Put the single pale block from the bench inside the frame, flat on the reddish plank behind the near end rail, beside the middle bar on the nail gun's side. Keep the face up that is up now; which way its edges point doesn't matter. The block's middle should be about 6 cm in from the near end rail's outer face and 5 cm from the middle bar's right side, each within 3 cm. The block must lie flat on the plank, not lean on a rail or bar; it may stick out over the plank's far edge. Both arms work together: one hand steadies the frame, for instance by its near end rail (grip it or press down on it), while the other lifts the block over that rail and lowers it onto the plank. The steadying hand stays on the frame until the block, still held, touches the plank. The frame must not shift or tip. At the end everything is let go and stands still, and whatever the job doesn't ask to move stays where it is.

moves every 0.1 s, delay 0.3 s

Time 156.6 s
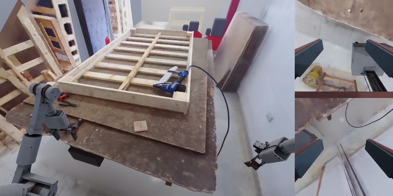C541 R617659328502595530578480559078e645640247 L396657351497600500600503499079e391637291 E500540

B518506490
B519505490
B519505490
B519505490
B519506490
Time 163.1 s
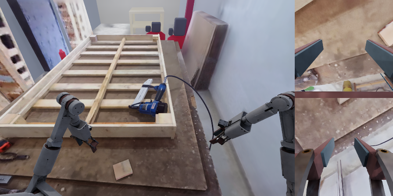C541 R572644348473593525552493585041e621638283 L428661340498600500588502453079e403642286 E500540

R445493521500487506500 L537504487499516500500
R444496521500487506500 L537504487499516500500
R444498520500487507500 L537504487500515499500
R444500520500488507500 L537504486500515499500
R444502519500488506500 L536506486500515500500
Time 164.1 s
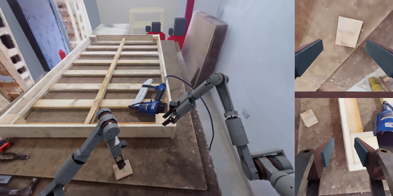C541 R515641371444583506510499600041e591628304 L466667327500600501549501413079e415643285 E500540

R485510502500496502500 L500511500500504500500
R492507500 L499507500500503501500
R497503500 L500503500
hold
hold
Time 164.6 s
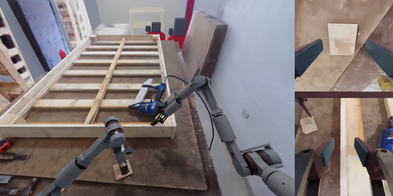C541 R503646374440580501501499600041e585626305 L468674326500600500539500408079e412644283 E500540

hold
R498504500 L499501500
R497508499500499501500 L498503500
R493513499 L497505500
R490516499 L496507500
R488516499 L497509501500500499500
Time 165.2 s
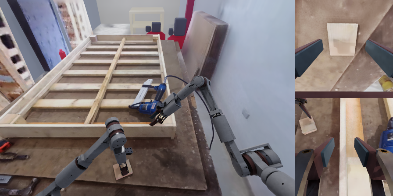C541 R502648374440580501500499600041e584626305 L468675326500600500538500408079e411644283 E500540

R488516499 L497509501
R490513499 L497509500
R491511499 L499508500e502504491
R493508500 L499507500e504504491
R495506499 L501506499
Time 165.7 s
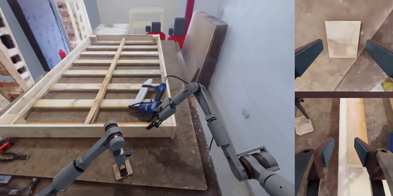C541 R497656374439579501500499600041e582628303 L467680326501600500537500407079e409645281 E500540

R497503499500500500460 L500504499
R499501500500500500460 L500502500
R500500500500500500470
R500500500500500500481
R500499500500500500481
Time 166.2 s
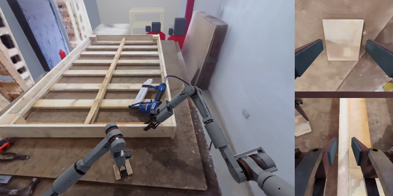C541 R495659374439579501501499600019e580629302 L467682326501600500538500407079e409647279 E500540

R500499500500500500481
L499502500
L498505500
L499507500
L499508500
L499507500
L499506500
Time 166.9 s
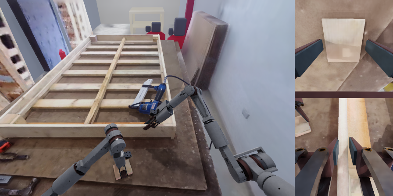C541 R495659374439579501501500600019e580629302 L466684326501600500538500407079e408647278 E500540

L500503500500500501479e504502495
L500500500501500501479e505502496
L501500499500500500485
L500500499500500500490
L500499500500500500490
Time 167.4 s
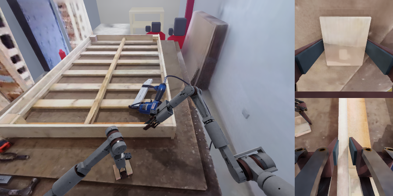C541 R495659374439579501501500600019e580629302 L466687326500600501537501407069e408648277 E500540

L500500500500500500490
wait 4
L500493500500498499490
L500488500500495499490
L498477503501491500490
L495467506501488500490
L486459516501483498490
L478455523502479498490
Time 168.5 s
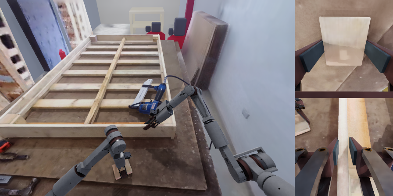C541 R495659374439579501501500600019e580629302 L465682326499600501544501410069e411647278 E500540

L475455526502478499490
L475455527502479498490e505482528
L474457530502479498490e501479531
L472459533502478499490
L474466540502478499490
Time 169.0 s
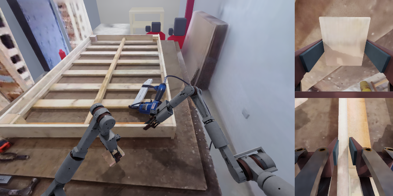C541 R495659374439579501501500600019e580629302 L454660337501600503574501433069e417641287 E500540

L475473545502479499490
L475482549502479499490e488476528
L477490552502478498490e484476526
L476494553501480499490
L477496554501482500490
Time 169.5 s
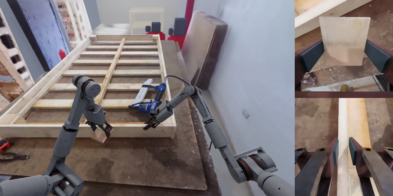C541 R495659374439579501501500600019e580629302 L440645358501600507594501467069e416630301 E500540

L478502553501485500490
L479507551501489499490
L485527533500493500490
L491545517500497500490e486508494
L496549504e487516487
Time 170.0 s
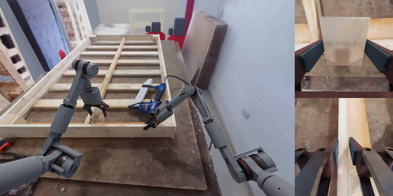C541 R495659374439579501501500600019e580629302 L429646386500600509600500497069e410621311 E500540

L497544499
L500535497
L500528497
L500518499
L499511499
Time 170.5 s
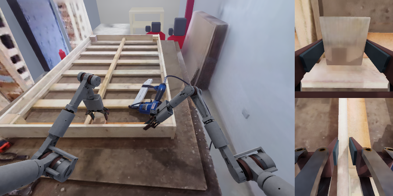C541 R495659374439579501501500600019e580629302 L427667390500600509600500500069e406623308 E500540

L499505500
L500501500
hold
hold
L497503497
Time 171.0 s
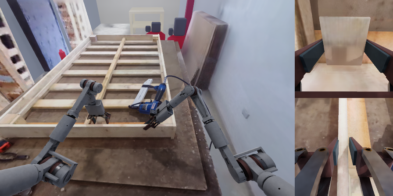C541 R495659374439579501501500600019e580629302 L427673391500600509600499500069e405626306 E500540

L494505494
L494508494499501501490
L496508496
L498507498
L500507500
L500505500
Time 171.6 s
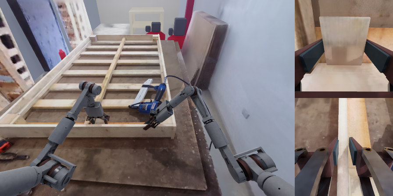C541 R495659374439579501501500600019e580629302 L425675389500600508600500499069e404628304 E500540

L500504500
L500504500
L500504500
L500502500
L500501499
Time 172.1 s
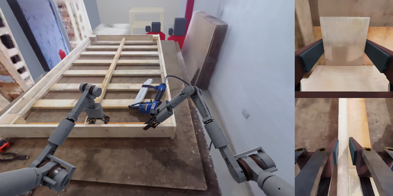C541 R495659374439579501501500600019e580629302 L425677389500600509600500499070e404628303 E500540

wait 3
L500501499500500500514
L500501499500500500509
L500501499500499500507
hold
hold
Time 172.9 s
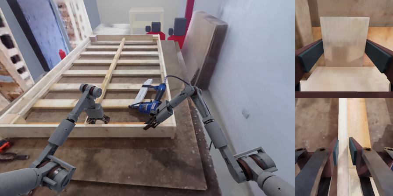C541 R495659374439579501501500600019e580629302 L425678389500600509600500499075e404629303 E500540

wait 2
R500500500500500500524 L500495500
R500500500500500500524 L500490500
R500500500500500500521 L500478501
R500500500500500500505 L500469501
R504495500 L501457502
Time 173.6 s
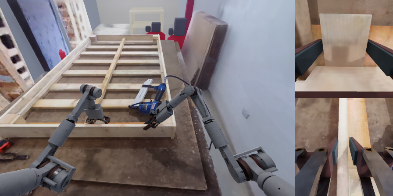C541 R495659374439579501500499600037e580629302 L424677388499600508600501500076e404628304 E500540

R508490500 L501449501
R512484500 L501452502
R516479501 L500459502
R518477501 L500468502
R518477501 L501474502
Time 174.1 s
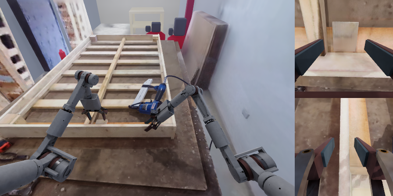C541 R497656373439580500500500600041e582628303 L424656388499600508600501500076e405621310 E500540

R513483501 L501483501
R509488502 L500489501
R504494501 L500495500
R501498500
hold
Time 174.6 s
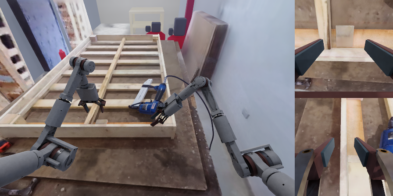C541 R505646373439579500500499600041e585626305 L424645389499600509600501500076e406616314 E500540

hold
hold
hold
hold
hold
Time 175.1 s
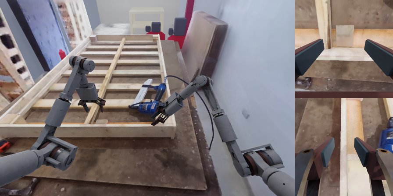C541 R505646373439579501500499600041e586626305 L424644389499600509600501500076e406615315 E500540

hold
hold
hold
hold
hold
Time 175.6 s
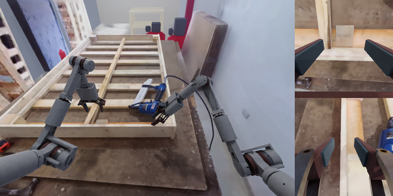C541 R505646373439579501500499600041e586626305 L424644389499600509600501500076e406615315 E500540

hold
hold
hold
hold
hold
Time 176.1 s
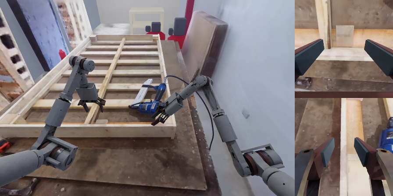C541 R505646373439579501500499600041e586626305 L424644389499600509600501500076e406615315 E500540

done
